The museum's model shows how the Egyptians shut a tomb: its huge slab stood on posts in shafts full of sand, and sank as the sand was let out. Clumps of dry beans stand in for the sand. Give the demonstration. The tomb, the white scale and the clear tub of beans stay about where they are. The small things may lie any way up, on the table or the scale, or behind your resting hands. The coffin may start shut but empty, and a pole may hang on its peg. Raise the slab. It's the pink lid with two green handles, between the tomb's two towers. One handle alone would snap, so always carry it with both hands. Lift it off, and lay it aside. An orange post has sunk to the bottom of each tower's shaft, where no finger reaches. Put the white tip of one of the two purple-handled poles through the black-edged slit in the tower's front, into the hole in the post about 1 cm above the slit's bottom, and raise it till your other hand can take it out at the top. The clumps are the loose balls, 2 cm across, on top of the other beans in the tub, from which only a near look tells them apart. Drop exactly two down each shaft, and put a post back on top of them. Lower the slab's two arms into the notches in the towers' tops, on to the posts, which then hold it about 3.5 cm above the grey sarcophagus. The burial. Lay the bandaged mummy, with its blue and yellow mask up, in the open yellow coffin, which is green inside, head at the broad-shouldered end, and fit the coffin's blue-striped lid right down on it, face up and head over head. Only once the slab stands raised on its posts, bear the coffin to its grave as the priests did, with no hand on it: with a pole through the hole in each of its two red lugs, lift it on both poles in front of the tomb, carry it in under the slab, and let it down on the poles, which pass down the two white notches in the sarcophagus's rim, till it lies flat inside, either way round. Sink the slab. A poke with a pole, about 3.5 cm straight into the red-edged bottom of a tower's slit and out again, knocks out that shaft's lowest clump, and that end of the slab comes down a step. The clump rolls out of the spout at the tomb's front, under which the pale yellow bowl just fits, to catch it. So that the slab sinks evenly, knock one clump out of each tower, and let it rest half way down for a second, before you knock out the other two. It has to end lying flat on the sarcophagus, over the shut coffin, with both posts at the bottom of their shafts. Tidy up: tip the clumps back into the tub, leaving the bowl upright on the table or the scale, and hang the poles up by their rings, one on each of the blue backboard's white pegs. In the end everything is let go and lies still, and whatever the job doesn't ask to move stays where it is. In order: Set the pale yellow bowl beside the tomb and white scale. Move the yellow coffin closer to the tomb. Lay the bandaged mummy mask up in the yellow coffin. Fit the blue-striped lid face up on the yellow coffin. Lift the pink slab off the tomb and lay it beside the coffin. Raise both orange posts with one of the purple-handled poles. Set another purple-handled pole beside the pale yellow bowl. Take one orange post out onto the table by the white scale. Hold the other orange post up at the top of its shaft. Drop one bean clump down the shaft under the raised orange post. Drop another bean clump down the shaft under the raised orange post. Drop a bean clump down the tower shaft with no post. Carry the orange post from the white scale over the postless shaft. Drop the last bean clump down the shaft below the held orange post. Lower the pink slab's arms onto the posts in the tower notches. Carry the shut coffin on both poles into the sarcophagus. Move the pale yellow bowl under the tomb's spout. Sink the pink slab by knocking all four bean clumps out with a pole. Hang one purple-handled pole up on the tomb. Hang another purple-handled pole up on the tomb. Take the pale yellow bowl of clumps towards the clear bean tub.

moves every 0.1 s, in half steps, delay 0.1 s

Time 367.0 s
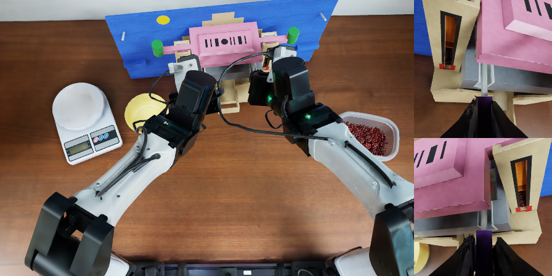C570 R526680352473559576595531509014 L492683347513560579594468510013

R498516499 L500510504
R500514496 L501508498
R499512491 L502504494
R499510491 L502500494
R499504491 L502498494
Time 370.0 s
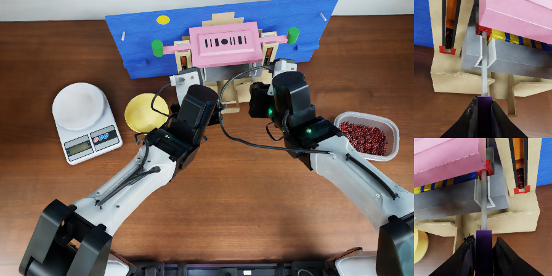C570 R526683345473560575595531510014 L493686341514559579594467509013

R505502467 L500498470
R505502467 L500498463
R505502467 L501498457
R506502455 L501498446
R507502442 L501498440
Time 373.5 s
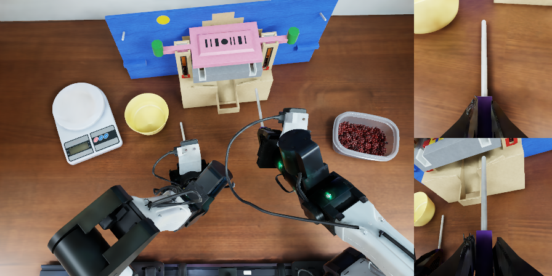C570 R529683318474559576595530509014 L482722313484565574598501521013

L504502500
L504502500
L505502498
L503502497
L503502497
L503502497
L503502497
hold
hold
L503500499500502500524
L501500498500502500524
L500500500500500500517
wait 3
L500486504
L501476507
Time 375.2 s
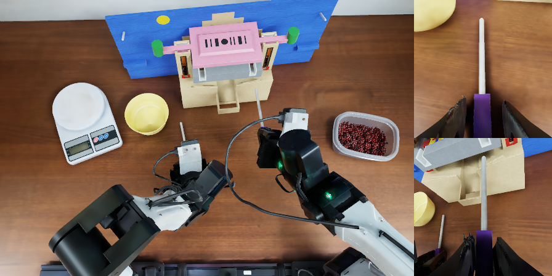C570 R529683318474559576595530509014 L482723313485566573598501520036

L506448516
L511422524
L515392530509502495524
L511378531511504494524
L485400531500532506512
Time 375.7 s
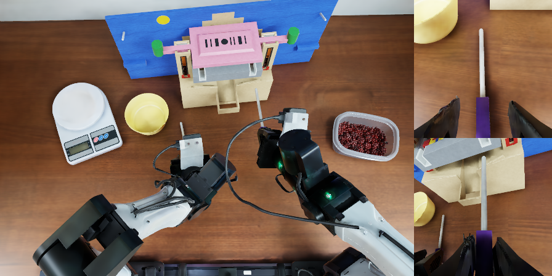C570 R529683318474559576595530509014 L482712314484569570598505517059

L462426534490556518500
L447450532478580532500
L448466521472598540500
L457468521470608541500
L466454529474614537500
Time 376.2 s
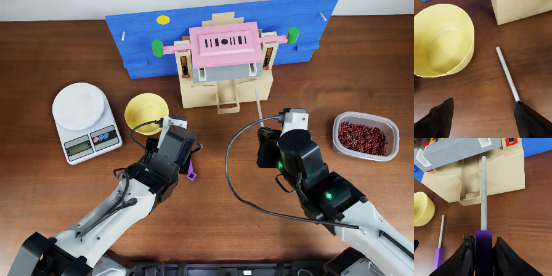C570 R529683318474559576595530509014 L469705318494579561597519485060

L471446533478618532500
L468450534478618532500
L479476535485600526500
L491494537494580519500
L503508529500552511500
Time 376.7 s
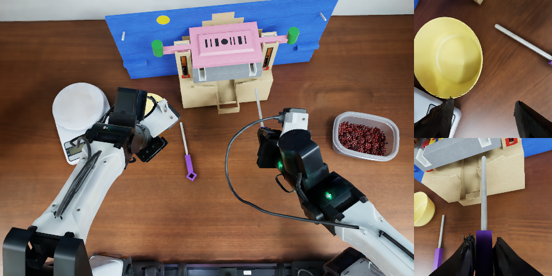C570 R529683318474559576595530509014 L458700324508592539565525428060

L506512522502530505500
L505500519504516500500
L503490519507506499500
L501486518508502497500
L501484518508500497500
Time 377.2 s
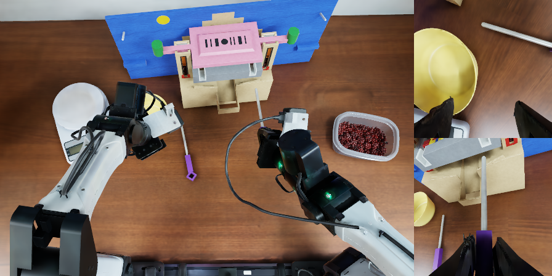C570 R529683318474559576595530509014 L459704326512593534550524417060

L500484515508500497500
L500486515506500496500
L501486513
L500488511
L501492507
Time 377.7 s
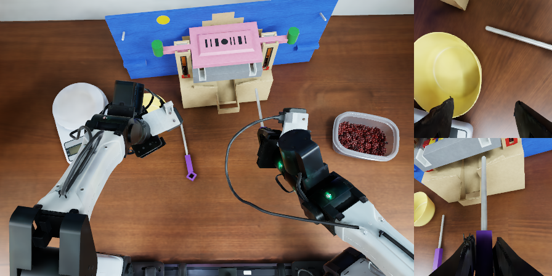C570 R529683318474559576595530509014 L459703327513592536550525417060

L501496503
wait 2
L500508506
L500518511
L501546518
L500570520
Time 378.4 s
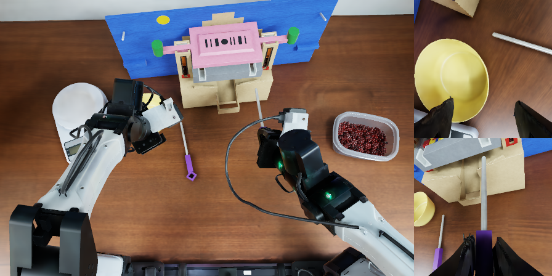C570 R529683318474559576595530509014 L459703330514591540550528418060

L500578511492500503500
L500578500490500502500
L498564488490500502500
L498556480488500504500
L496544472488500504500
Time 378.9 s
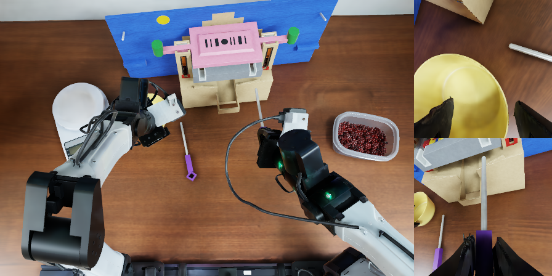C570 R529683318474559576595530509014 L460712338514590542551530419060

L496536472488500504500
L496532472490500502500
L496532472490500502500
L496532472490500502500
L495532470488500504500
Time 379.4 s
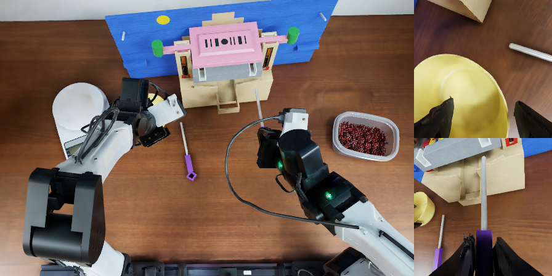C570 R529683318474559576595530509014 L460713338514590542551530419060

L497526477490500502500
L498516484495500502500
L498510488
L500504496
hold
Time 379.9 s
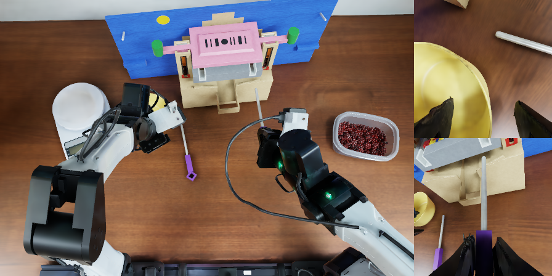C570 R529683318474559576595530509014 L459716334514592538550526418060

hold
R537494509495498487490 L499498502499500502460
R575488518491498475490 L499498502499500502460
R609476530491496464490 L499498502500500500461
R616468533494492458490 L499498502500500500479
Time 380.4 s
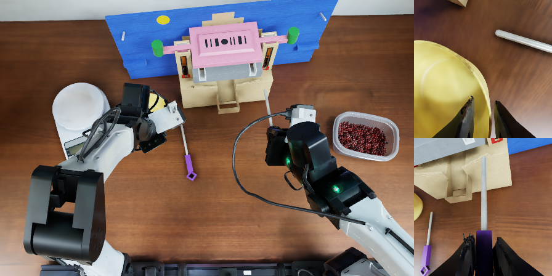C570 R540682319482567572598521505014 L459717334513592537550526418005

R612468532494488456490 L499496502500500500495
R606476531493486456490 L501496503
R566488519496486468490 L501484503
R530496511500486480490 L501474503
R506504500499490491490 L502446505
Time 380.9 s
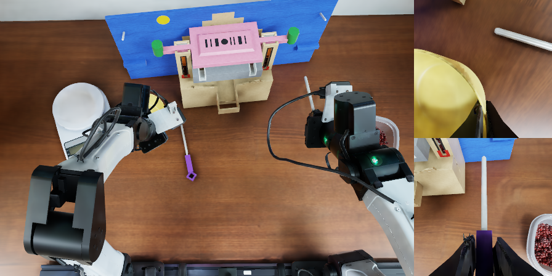C570 R558677325496573569600499507014 L459717333512593536550525417004

R506504500497494497490 L504420510507500499497
R506504500 L513400510512500496497
R506504500 L520390510519498497497
R502502501 L558416476517498496497
R502502501 L592444445512498496497
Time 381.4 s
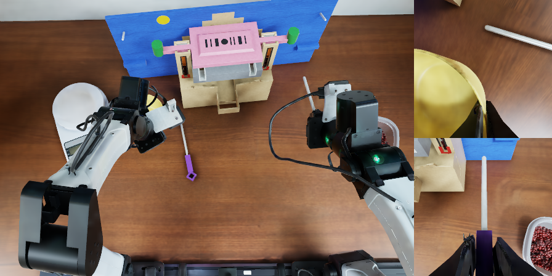C570 R558677325495573568599497510014 L460707329512594532549522416004

L620468425506496496497
L622490415500490496497
L625496429499486497497
L625496440499482497497
L632496460502480496497
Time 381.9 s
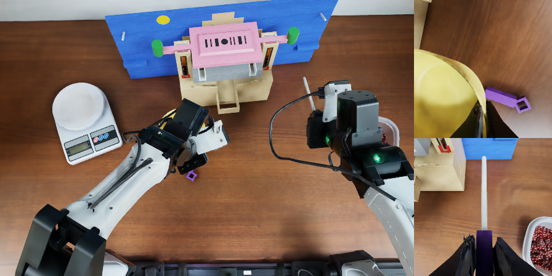C570 R558677325495574568599497511014 L491704312515594531543522412004

L640494481504480495497
L629496513505480493497
L616502533505482493497
L570516536506484496497
L533524525506488496497
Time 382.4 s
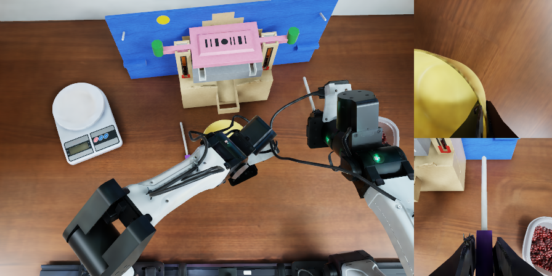C570 R558677325495574568599497511014 L515708310514595529547520414004

L513526516506490496497
L508528512506492496497
L498532504504494500497
L494530500
L494518500
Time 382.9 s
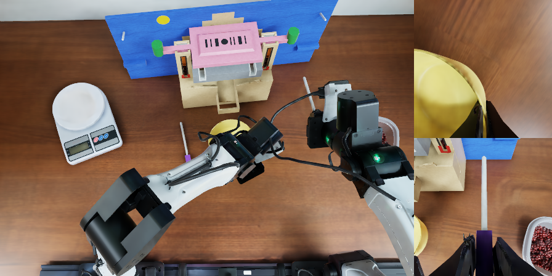C570 R558677325495574568599497511014 L517713312515594531549520415004

L497510501
L497506501
L497506501
L497506501
L497506501
L496506500
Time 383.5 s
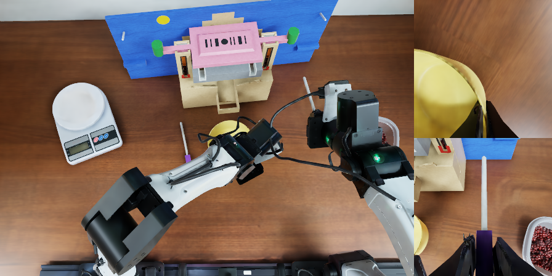C570 R558677325495574568599497511014 L517714313515594532550521416004

L498504499
hold
hold
L500500504
L499500508
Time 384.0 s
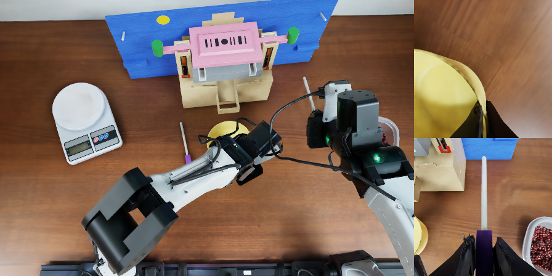C570 R558677325495574568599497511014 L517715312514593533551522417004

L498498514
L500496520
L501494524
L502490527
L503488534
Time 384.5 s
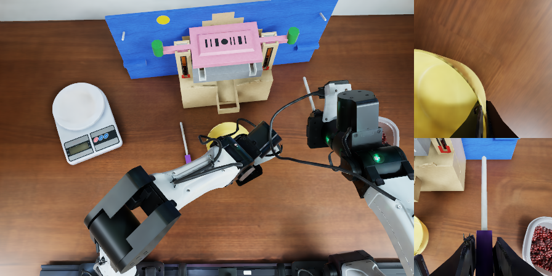C570 R558677325495574568599497511014 L516716313513594532550522416004

L504486536
L503486538
L505486535
L506486533
L506484533
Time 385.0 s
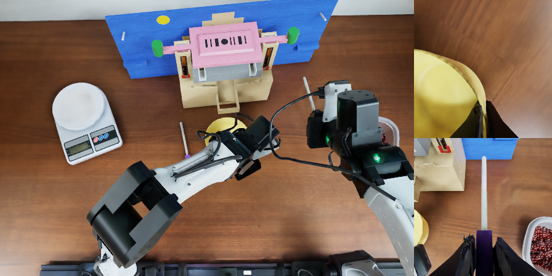C570 R558677325495574568599497511014 L515716316512594533551523417004

L506484533500504496497
L507484531500504496497
L507484531500504496497
L507484531500504496497
L506482533499502493497
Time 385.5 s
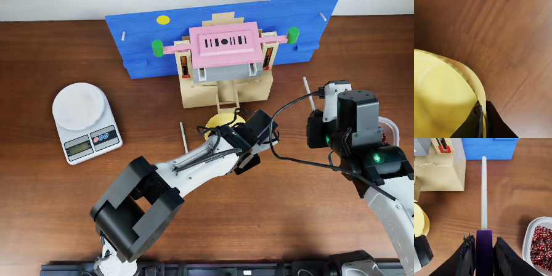C570 R558677325495574568599497511014 L515717320511593534551524417004

L507482531499502493497
L507482531498502495497
L507484531498504495497
L506482533500504494497
L505484530500504494497
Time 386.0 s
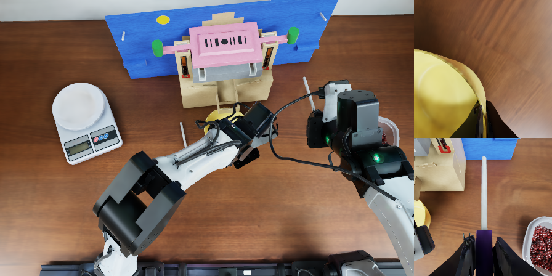C570 R558677325495574568599497511014 L514716324511594533551524417004

L507484531500504494497
L508482532500504494497
L508482534499504493497
L507484531499502493497
L507486531498502495497
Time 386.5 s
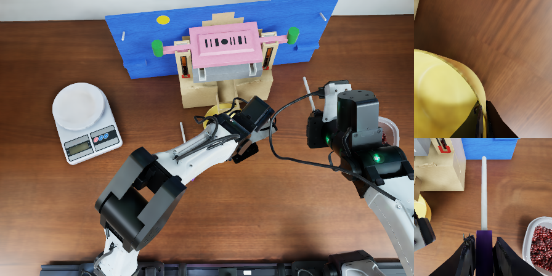C570 R558677325495574568599497511014 L514716327511593534551524417004

L505488528500504496497
L505488524500504496497
L505488519498504495497
L506488518499502493497
L506488518499502493497
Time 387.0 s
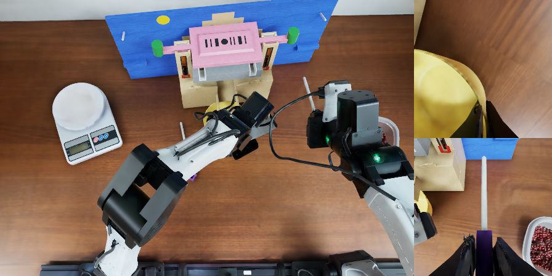C570 R558677325495574568599497511014 L514716329511594534550524417004

L505488515499502493497
L505488515499502493497
L506490511
L506490507
L506492502
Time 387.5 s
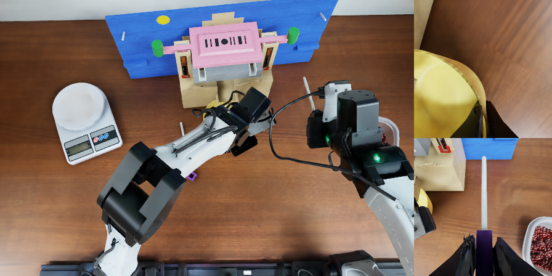C570 R558677325495574568599497511014 L515716331514593533551522417004

L502494501
hold
hold
hold
L499498502502500501527
L499498502502500501527
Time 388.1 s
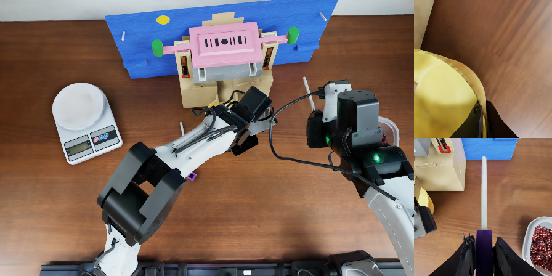C570 R558677325495574567599497511014 L515715331514593533550521416008

L499498502502500501517
hold
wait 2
L501486498
L503472499
L502444494
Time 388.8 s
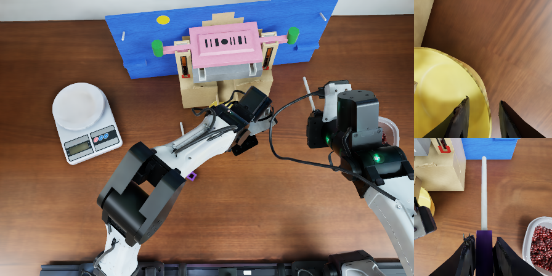C570 R558677325495574567599497511014 L515715330514594531550521416030

L506420492
L493412480509488493523
L486410470517478485523
L458446450524452480511
L435492427526430474500
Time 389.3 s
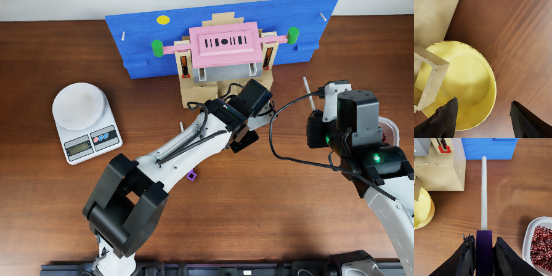C570 R558677325495574567599497511014 L513702328516592537556523420052

L418526416524414473500
L409534416523404471500
L406528424528400469500
L404522429532396466500
L400520432534394465500
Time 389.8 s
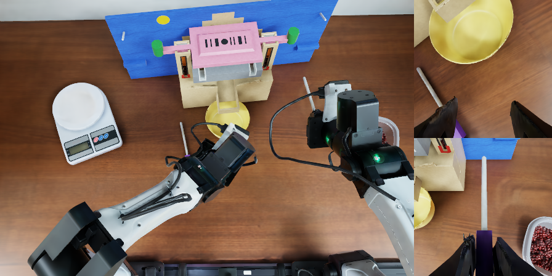C570 R558677325495574567599497511014 L500706311508581558589520460052

L400518434538392462500
L415520464535410467500
L428524491531430474500
L446524510523454486500
L459528511512474496500
